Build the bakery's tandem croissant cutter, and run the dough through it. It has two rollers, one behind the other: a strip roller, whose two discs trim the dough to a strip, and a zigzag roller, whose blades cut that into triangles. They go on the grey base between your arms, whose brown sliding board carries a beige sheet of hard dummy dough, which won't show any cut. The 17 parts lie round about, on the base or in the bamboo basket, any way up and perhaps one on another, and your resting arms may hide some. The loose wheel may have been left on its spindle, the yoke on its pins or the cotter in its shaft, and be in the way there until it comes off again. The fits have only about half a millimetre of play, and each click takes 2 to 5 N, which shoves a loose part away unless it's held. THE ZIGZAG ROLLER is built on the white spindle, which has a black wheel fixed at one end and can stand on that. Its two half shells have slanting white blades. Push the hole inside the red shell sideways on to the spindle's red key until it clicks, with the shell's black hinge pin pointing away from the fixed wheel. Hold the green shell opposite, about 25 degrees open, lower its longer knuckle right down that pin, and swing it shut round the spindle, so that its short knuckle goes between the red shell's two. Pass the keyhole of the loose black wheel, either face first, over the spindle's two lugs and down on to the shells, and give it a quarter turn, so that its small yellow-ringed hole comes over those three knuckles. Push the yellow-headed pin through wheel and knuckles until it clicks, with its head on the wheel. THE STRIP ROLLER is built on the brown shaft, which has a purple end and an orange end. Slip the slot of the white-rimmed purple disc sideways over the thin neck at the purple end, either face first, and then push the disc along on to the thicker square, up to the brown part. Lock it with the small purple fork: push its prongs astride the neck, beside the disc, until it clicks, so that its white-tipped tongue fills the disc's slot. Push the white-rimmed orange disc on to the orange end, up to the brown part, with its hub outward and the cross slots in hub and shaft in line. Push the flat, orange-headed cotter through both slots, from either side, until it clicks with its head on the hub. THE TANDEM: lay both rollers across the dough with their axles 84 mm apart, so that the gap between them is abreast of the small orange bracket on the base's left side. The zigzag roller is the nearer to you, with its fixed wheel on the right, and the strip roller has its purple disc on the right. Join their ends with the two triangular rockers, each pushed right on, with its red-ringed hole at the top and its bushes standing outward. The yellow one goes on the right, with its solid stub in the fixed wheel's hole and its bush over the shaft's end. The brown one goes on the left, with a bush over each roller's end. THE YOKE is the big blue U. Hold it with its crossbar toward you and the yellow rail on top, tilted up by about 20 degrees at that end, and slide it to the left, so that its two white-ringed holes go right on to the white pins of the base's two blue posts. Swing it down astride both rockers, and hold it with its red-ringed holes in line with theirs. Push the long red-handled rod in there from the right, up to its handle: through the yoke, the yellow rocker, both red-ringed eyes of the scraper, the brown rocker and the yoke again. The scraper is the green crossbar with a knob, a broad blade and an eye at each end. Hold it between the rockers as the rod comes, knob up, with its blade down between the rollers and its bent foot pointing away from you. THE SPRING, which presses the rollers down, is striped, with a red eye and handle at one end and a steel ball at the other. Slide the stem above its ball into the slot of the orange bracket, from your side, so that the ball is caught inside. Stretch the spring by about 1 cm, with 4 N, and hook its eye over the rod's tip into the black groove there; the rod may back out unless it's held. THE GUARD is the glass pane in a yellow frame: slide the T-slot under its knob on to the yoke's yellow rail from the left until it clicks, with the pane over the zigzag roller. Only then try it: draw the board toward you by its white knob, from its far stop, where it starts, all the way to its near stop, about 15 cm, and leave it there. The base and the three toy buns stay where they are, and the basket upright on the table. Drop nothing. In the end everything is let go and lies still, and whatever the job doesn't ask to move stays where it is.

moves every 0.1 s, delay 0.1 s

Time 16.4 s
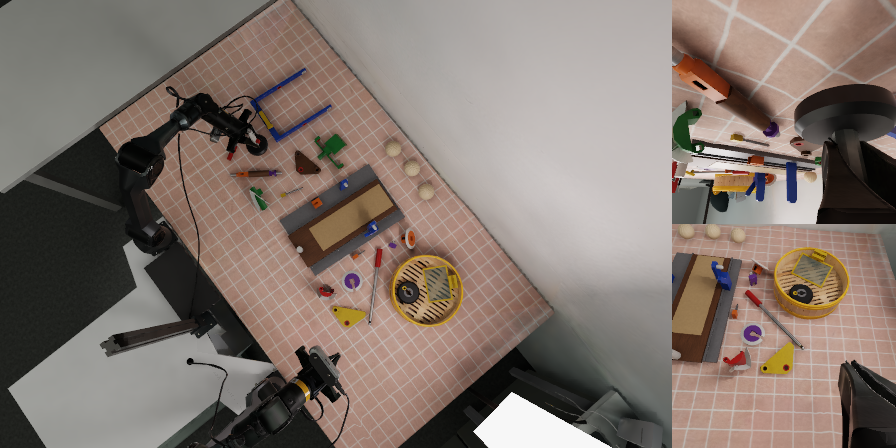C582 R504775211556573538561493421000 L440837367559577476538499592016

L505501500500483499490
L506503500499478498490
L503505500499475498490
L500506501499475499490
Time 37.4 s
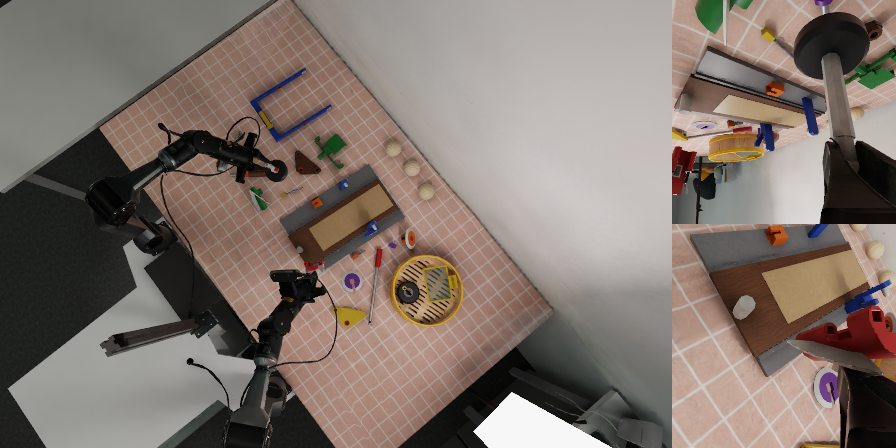C582 R487817263541570558586449502002 L454808338569571489530485594014

R487492516498492495499 L507502461501517498490
R485493516497491494499 L507503458501518497490
R487495514497493495499 L505503463501516497490
R485495514497492495499 L504502460501516497490
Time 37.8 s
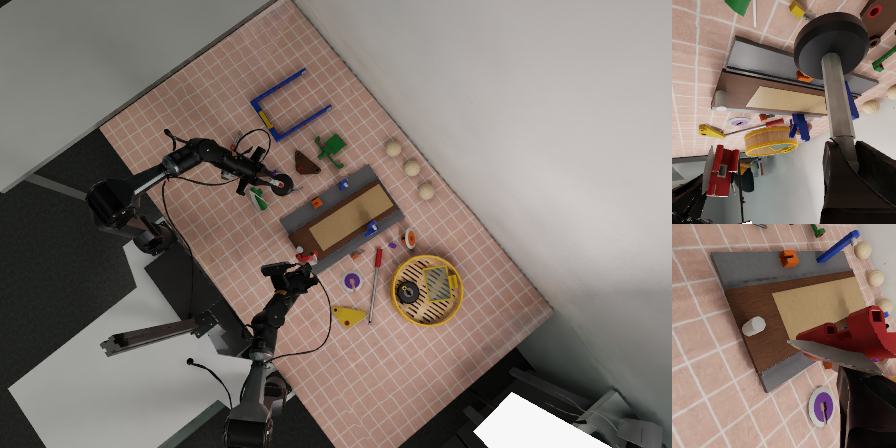C582 R482814269539569562582444512002 L457808326568570478547481586014

R484497514496492494499 L503501458501518497490
R486498511497493495499 L502502462501516497490
R484500511496492495499 L501502460500517497490
R483502511495492494499 L500501458501518496490
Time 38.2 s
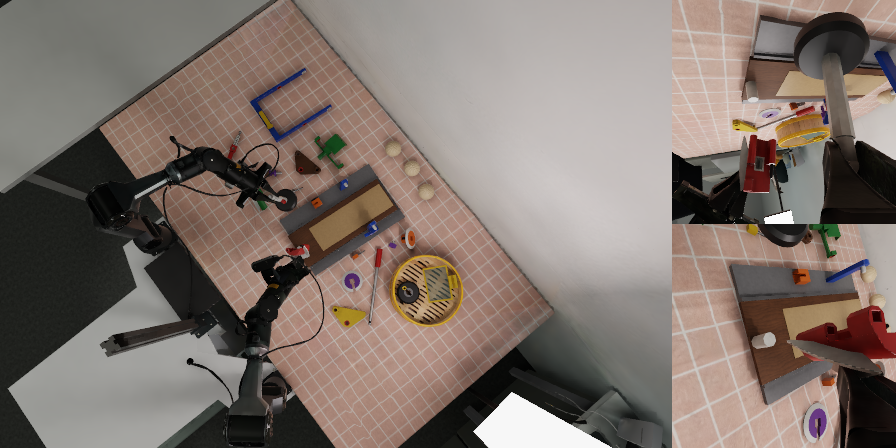C582 R476813273536568563577439522002 L459807314565568467562477575014

R486502510496493494499 L499501463500515497490
R487503508496494495499 L498500465500514497490
R490503506496495496499 L497500469500513497490
R491503505496495496499 L497501472500512497490
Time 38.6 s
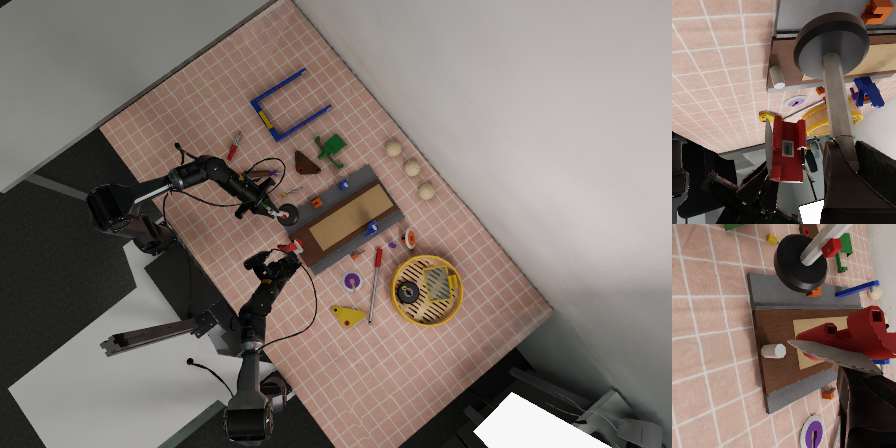C582 R471814276534569564571436531002 L459806303561567458573474564014

R492503504497496497499 L497501475500510497490
R494503502498498498499 L497501481499508498490
R496502503 L497501484499506498490
R497502503498500499499 L497501486499506498490
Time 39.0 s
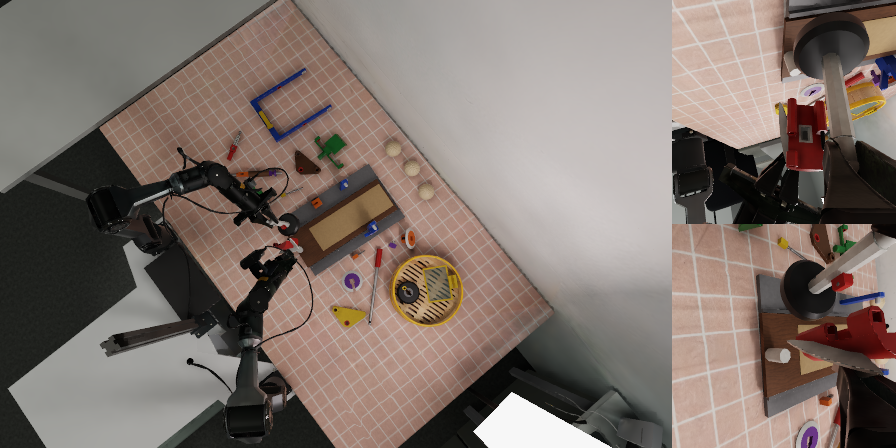C582 R469814278533570564567435536002 L459806297559565452578470555014

R497502504 L497501486499505498490
R497502504 L497501487499505499490
R497502504 L497501487499505499490
R497502503499500500499 L497501487498505499490
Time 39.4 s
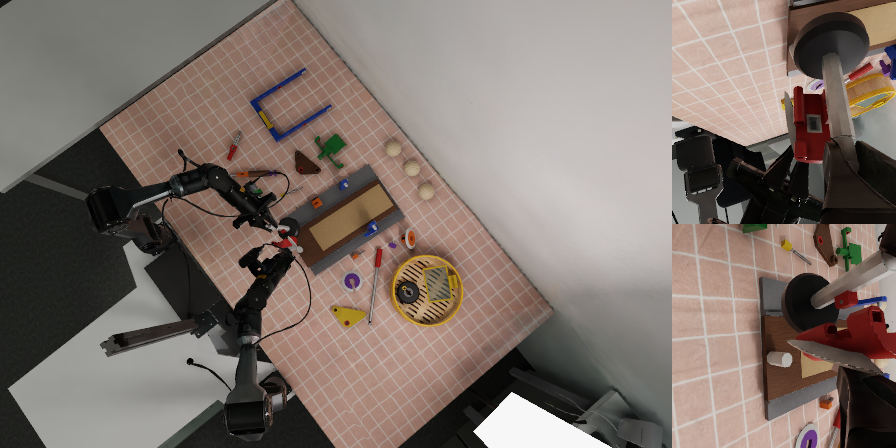C582 R468815279533570563565435538002 L458805294558565450580468551014

R499501502 L498501490498504499490
L498502492
L498502494
L499503495
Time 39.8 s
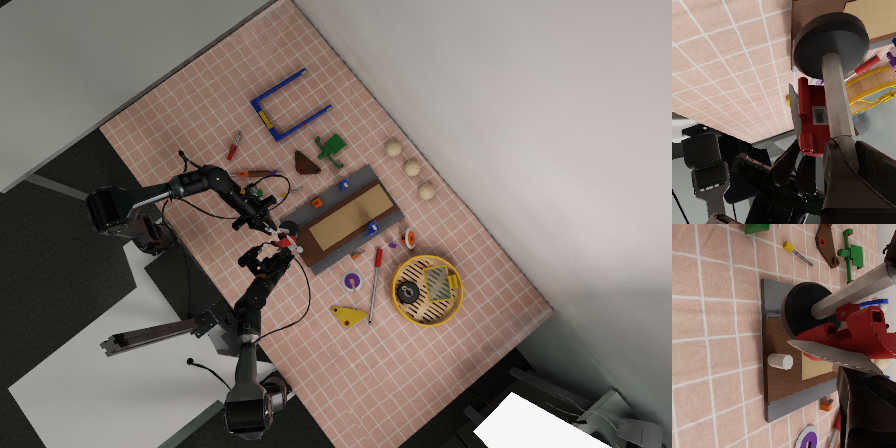C582 R467815279533570563565434539002 L458805292557564448581468549014

L499503496
L498503496
L498503497
L499502498
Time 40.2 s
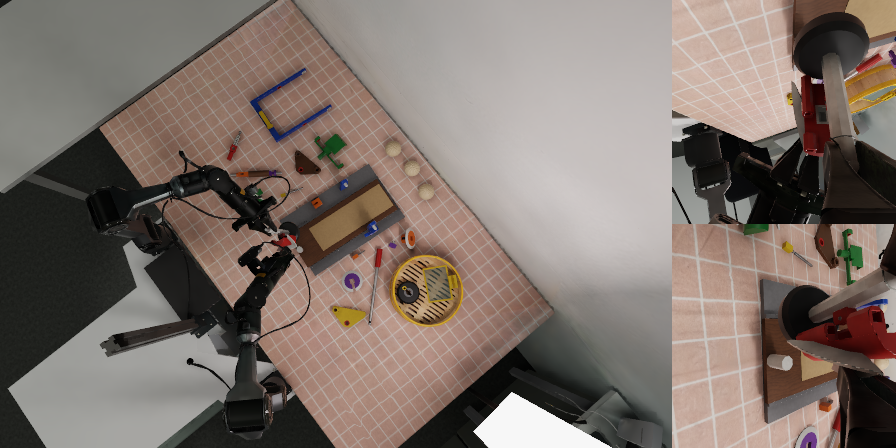C582 R467815280533570563565435539002 L458805291556563447581468548014

hold
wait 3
R499501502
R498501504
R498502506
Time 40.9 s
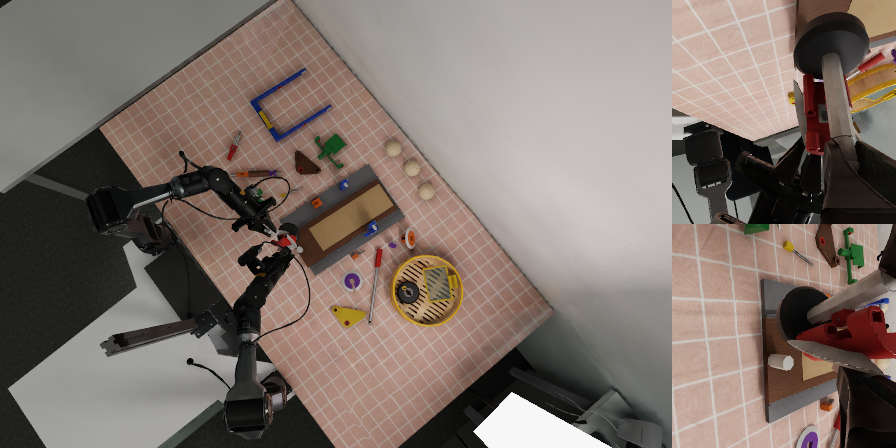C582 R467816280533570563565435539002 L458805291556563446582468548014

R498501506
R498501506
R498501506
R498500506
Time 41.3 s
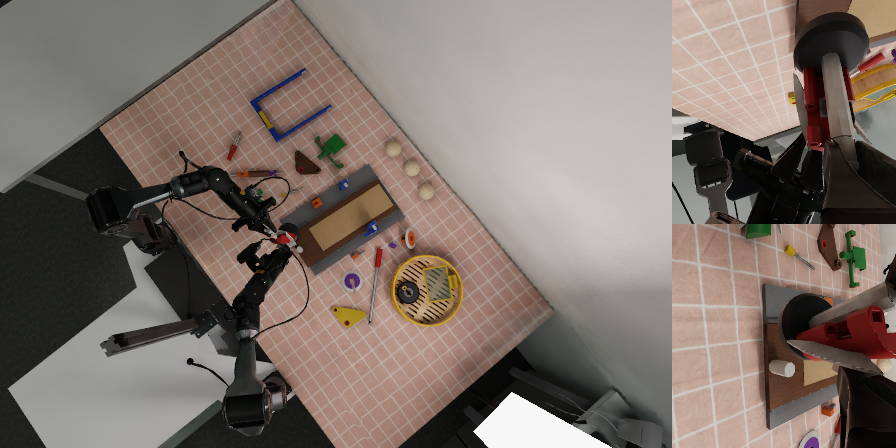C582 R466816282533571563565435539002 L458805291556563446582468548014

R498500505
R498500506
R497500507
R497501508
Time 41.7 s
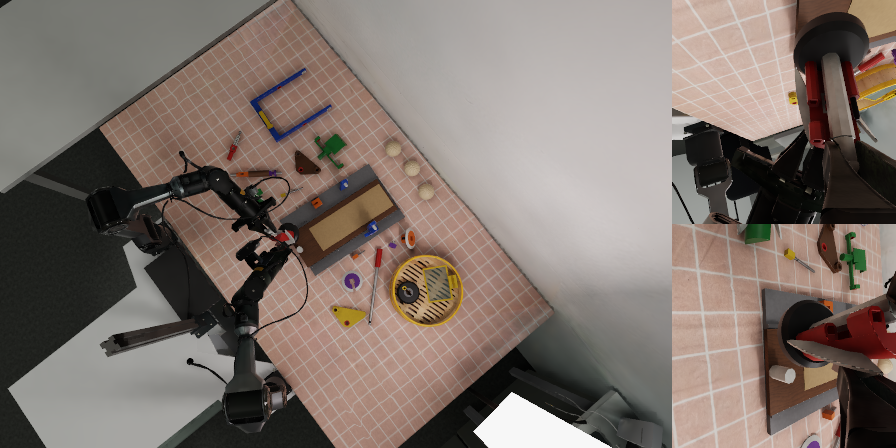C582 R465817283533571562566435539002 L458805291556563446582468548014

R496501509
R497500506
R498500504
R498500503
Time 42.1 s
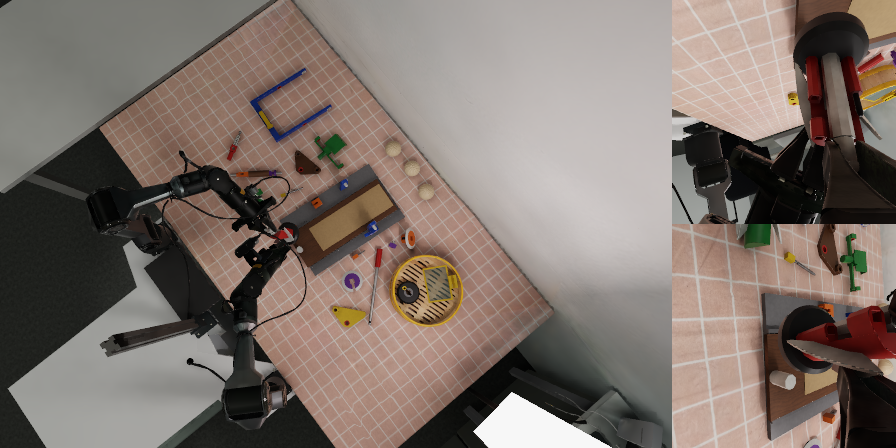C582 R465817285534571562566435538002 L458806291556563447581468549014

R499500503
R499499503
R498500503
R498500503
R498499502
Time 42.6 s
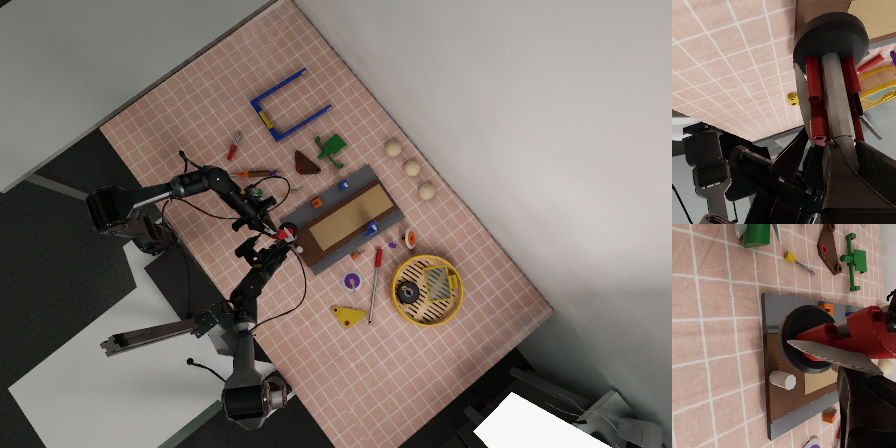C582 R465817285534571562566435538002 L458806291556563447581468549014

R498499502
R498500502
R498499502
R498499501
R498499501
R498500501
R498499501
R499499501
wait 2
R499500500
R500500500500501500499
R500500500500501500516
R500500500500500500516
R501500499500501500511
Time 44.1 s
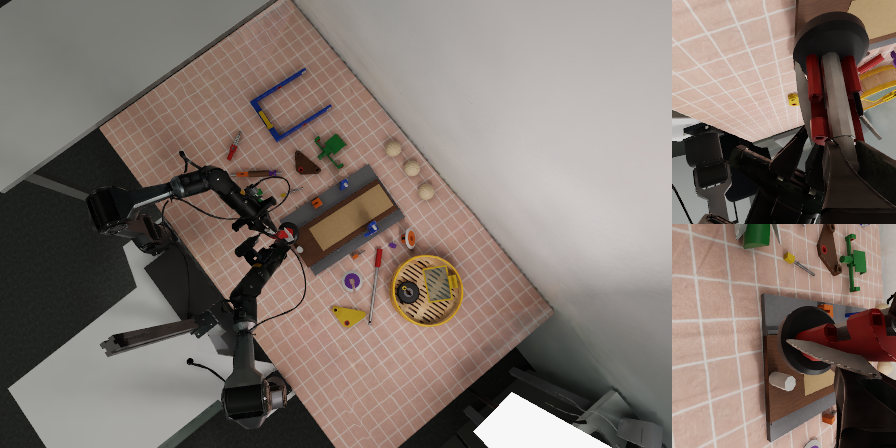C582 R465817285534571562566435538012 L458806291556563447582468548014

hold
hold
hold
R500497497
R499495495
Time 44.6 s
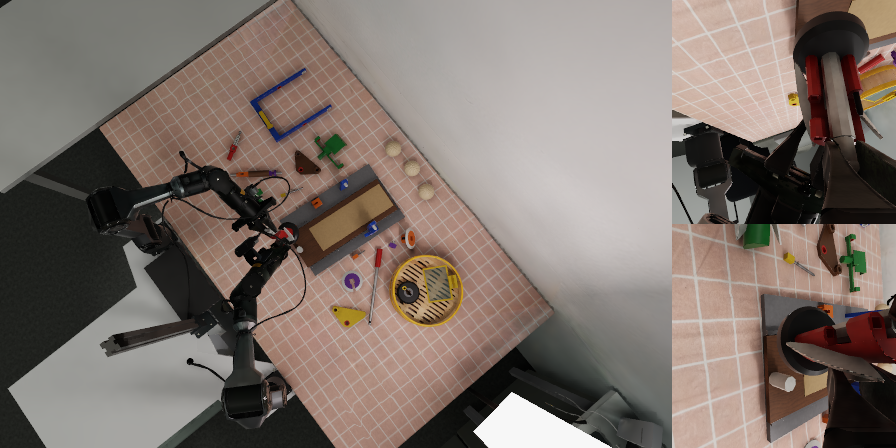C582 R465817286534571562566435538017 L458806291556563447582468548014

R496490491
R494486487
R492481482 L501500502
R491479478 L502500504
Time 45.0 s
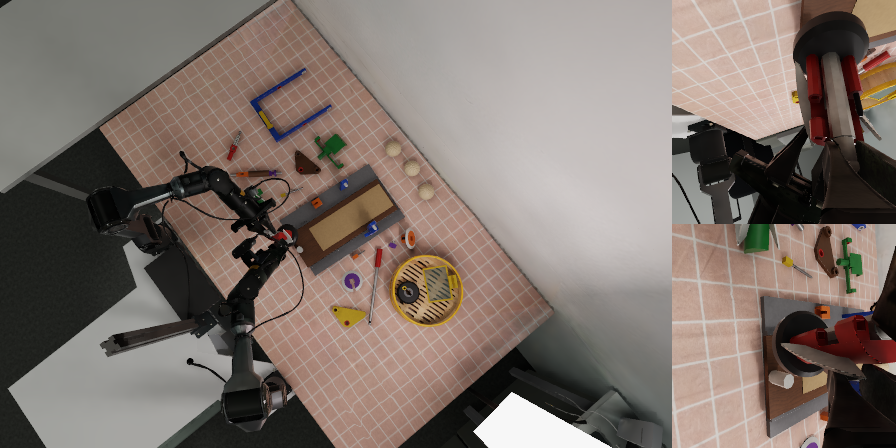C582 R463814284534570563565434538018 L457805290555563445583469547014

R494486482 L503501506
R499494487 L502501506502498500490
R502500491 L502501505
R503502492 L502501505
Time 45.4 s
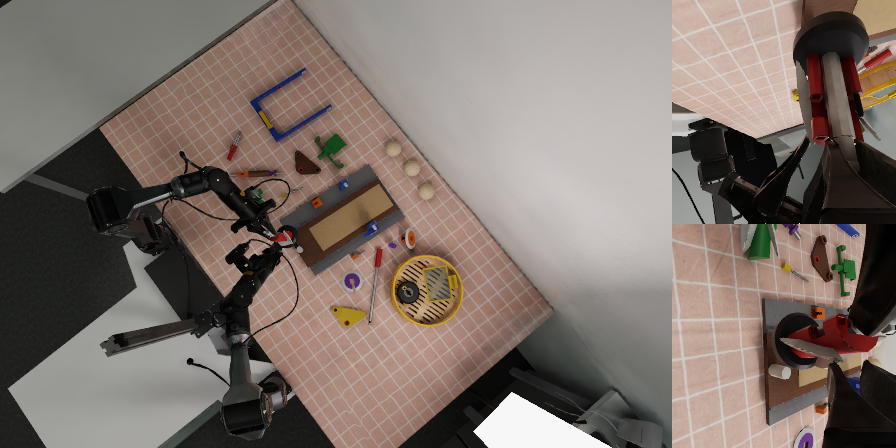C582 R460809281533569564565434538018 L457805289555563445583469547014

R504502492 L501501504
R505502492498502500500 L501501503
R506503493498502500500 L500500502
R505504494498502500500
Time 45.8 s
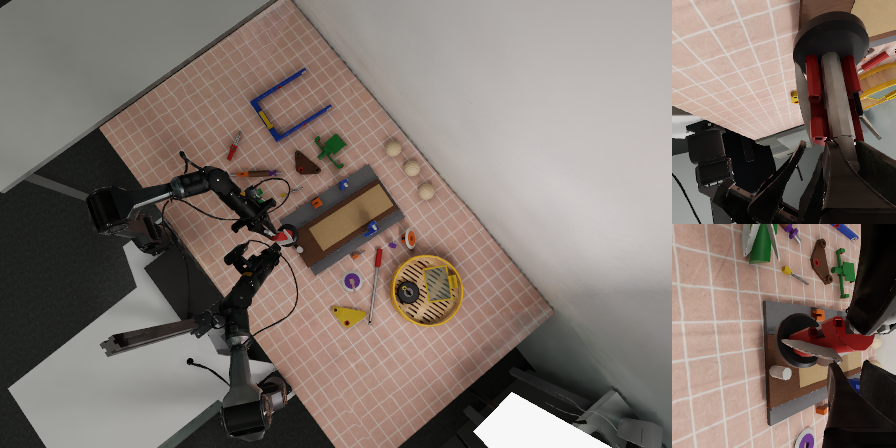C582 R459808281532569564565434538018 L457805290555563446582469548014

R504504495
R504503497
R503501498
R502500499
